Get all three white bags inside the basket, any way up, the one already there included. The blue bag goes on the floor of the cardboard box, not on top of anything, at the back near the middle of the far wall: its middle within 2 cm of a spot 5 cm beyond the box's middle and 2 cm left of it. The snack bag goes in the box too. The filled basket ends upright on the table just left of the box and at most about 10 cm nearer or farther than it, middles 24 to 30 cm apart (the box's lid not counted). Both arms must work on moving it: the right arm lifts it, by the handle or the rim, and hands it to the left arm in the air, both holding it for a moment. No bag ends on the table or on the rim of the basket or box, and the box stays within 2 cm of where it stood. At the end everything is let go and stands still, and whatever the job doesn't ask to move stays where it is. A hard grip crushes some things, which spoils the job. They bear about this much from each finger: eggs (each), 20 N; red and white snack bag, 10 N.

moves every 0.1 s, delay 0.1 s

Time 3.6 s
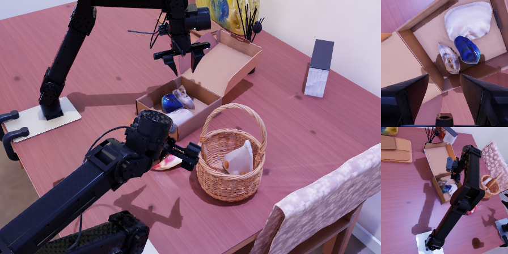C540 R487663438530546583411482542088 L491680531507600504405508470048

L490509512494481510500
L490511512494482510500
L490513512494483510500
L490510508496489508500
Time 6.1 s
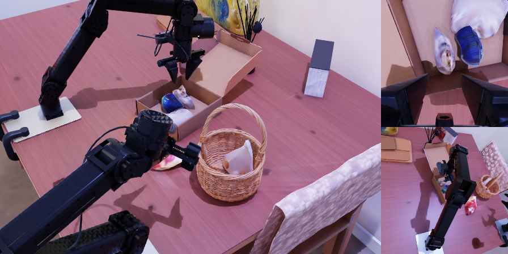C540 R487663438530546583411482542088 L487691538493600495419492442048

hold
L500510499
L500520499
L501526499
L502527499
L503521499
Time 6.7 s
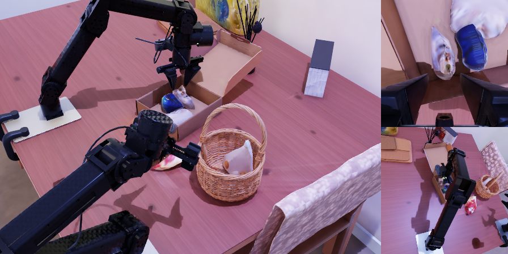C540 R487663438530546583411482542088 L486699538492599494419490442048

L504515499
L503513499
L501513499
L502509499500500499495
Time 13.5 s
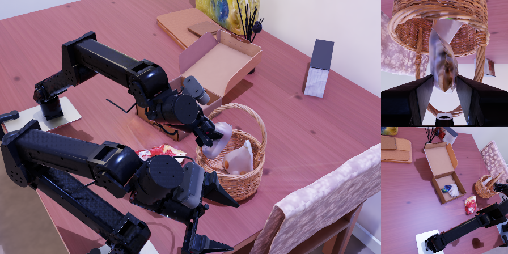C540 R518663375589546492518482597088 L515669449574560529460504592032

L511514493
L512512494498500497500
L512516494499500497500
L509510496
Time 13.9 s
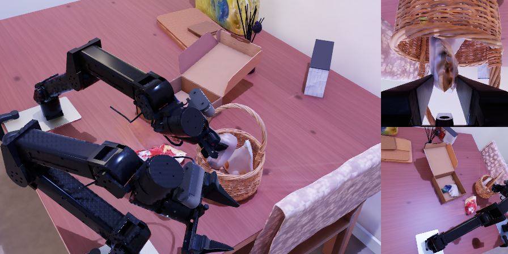C540 R518663375589546492518482597088 L518676447574560529461504592032

L508506496499500497500
L508506496498500497500
L509507496
L507506496
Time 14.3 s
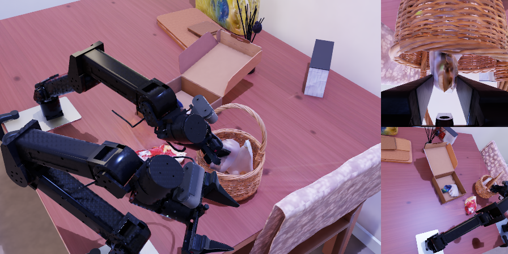C540 R518663375589546492518482597088 L520680446575560528461504592032

L507504496
L507504496
L507506496
L507506496
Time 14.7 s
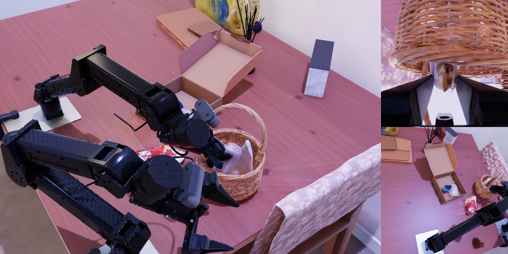C540 R518663375589546492518482597088 L521682446575560528461505592032

L506503497
L504500498
L504498498499499497515
L504497498499499497515
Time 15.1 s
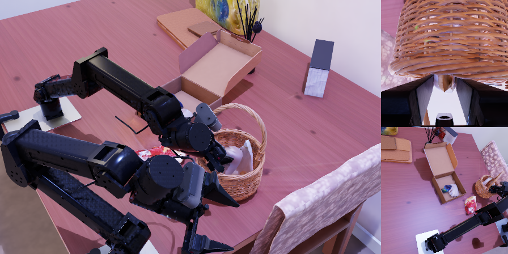C540 R518663375589546492518482597088 L522685445574560528461504592034

L503497498499499498509
L502501499
L501502500
hold
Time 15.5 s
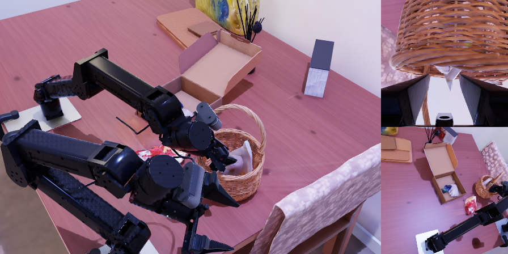C540 R518663375589546492518482597088 L522684445575560528461505592046

hold
hold
hold
hold
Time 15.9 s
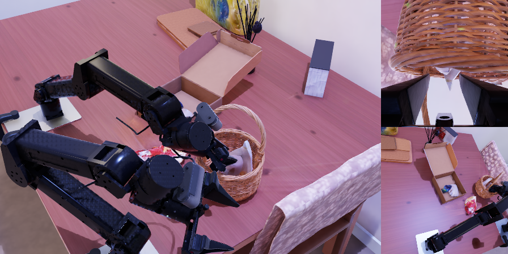C540 R518663375589546492518482597088 L522684445575559528461506592046

hold
L495487502
L489475505
L480465509501501501500
L473461509502503503500
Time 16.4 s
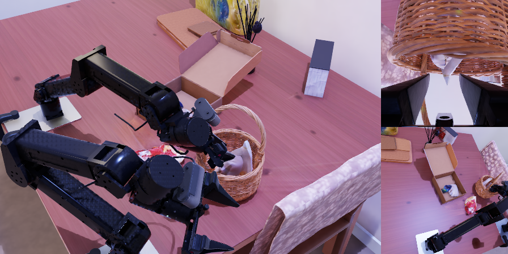C540 R518663375589546492518482597088 L520679446575560529461505592046

L468472510505506509500
L465484510507509515500
L461493509508511519500
L459494509508511520500
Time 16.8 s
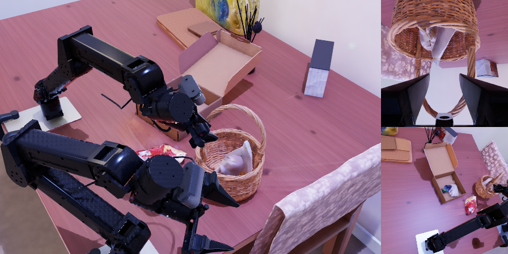C540 R518663375589546492518482597088 L509668450570566527467496594046

L473496506505508513500
L472496507505508513500
L467495509506509516500
L474495507505507512500
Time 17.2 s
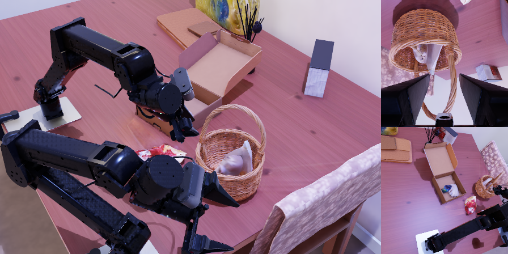C540 R518663375589546492518482597088 L498667453560576526478484596046

L475495510505508513500
L471497515506509516500
L468498523508511519500
L471499528508511519500
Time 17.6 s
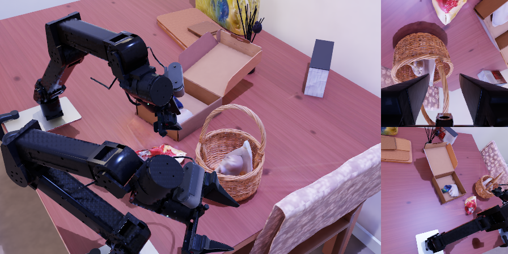C540 R518663375589546492518482597088 L488665457549583527491474596046

L477504532504511517500
L481506535501512515500
L487503527498510511500
L492503525496510509500
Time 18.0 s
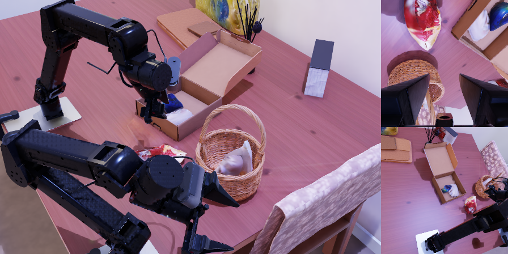C540 R518663375589546492518482597088 L480666470534590527509468595046

L493507528495510509500
L495508533494510509500
L497503520495508506500
L498504518496508505516
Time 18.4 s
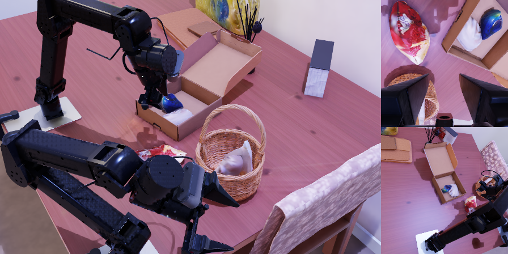C540 R518663375589546492518482597088 L478669482526594520520474594046

L498508524495509506516
L500509534495508508508
L500505521496507505500
L499505518496508505500
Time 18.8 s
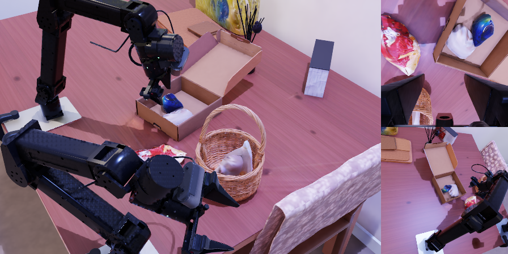C540 R518663375589546492518482597088 L478673493520597515529479594061

L500507523495508506500
L502509534495508507500
L500506521496506504500
L499506518495507505500
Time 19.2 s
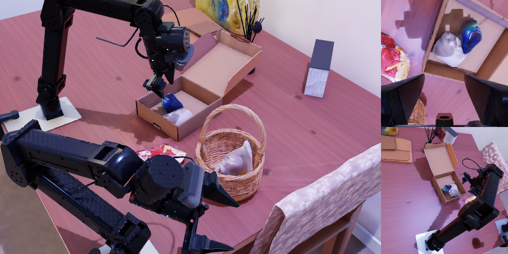C540 R518663375589546492518482597088 L479676504514598511536484592061

L500508522494508506500
L501510533494508507500
L499506520496507505500
L498508516495508505500
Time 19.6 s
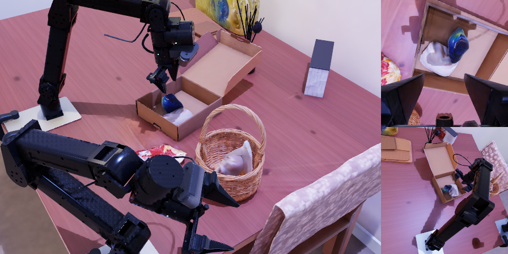C540 R518663375589546492518482597088 L480680515508599507543490590061

L499510516494508506500
L499512521495506506500
L498509516495506505500
L498504506495505503500
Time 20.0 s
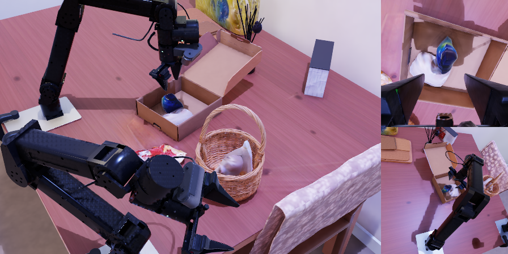C540 R518663375589546492518482597088 L481684524501600504549496587061

L498506500496503501500
L497508497497502500500
L498509496497501500500
L500506496497501499500
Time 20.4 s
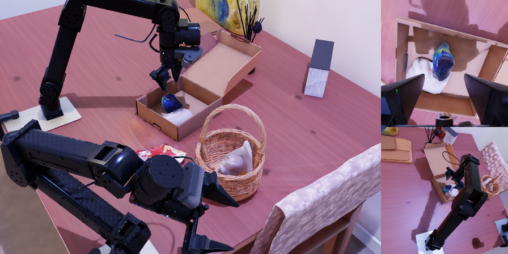C540 R518663375589546492518482597088 L480688526499600503551498586061

L500505496497501499500
L500505496497501500500
L500505496497501500500
L499506496497501500500
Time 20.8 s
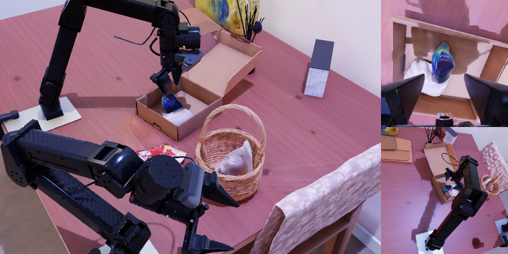C540 R518663375589546492518482597088 L480691526500600503552498586061

L498503496497501500500
L499500496497501500500
L499498496497501500500
L499498496497500500500
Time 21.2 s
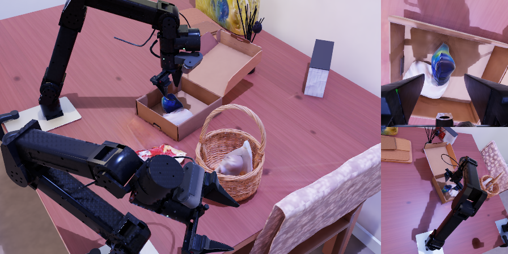C540 R518663375589546492518482597088 L480692526499600503552498585061

L498498496497500500500
L498498496497500500500
L498499497
L499499498
hold
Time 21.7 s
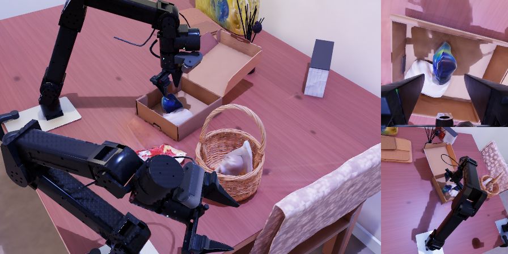C540 R518663375589546492518482597088 L480692525500600501552500585061

hold
hold
L500508500
L500517500500501500500
L501522500
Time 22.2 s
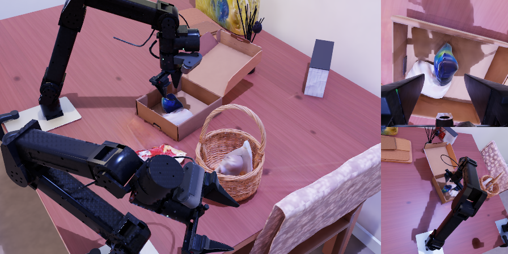C540 R518663375589546492518482597088 L479694525499600500552500585061

L503522500
L503518500
L503514499
L503512499
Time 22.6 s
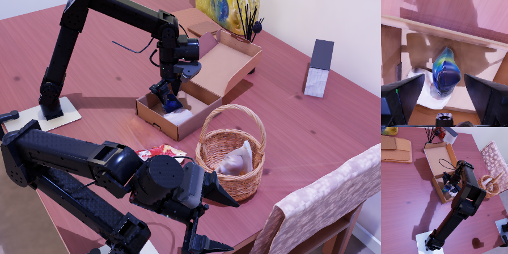C540 R518663375589546492518482597088 L479701525499600500553501585061

L502512500
L502508500500500500495
L502504500500500500495
L502502499500500499491
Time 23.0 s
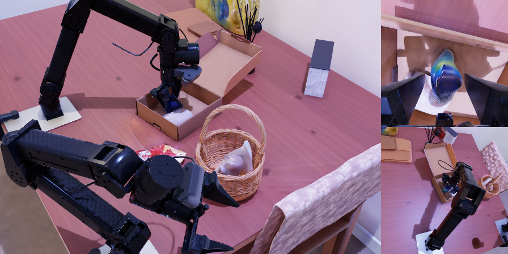C540 R518663375589546492518482597088 L480704525499600500553500585058

L501501499500500499491
L501501499500500500491
L501500500500500500491
L500500500500500500491
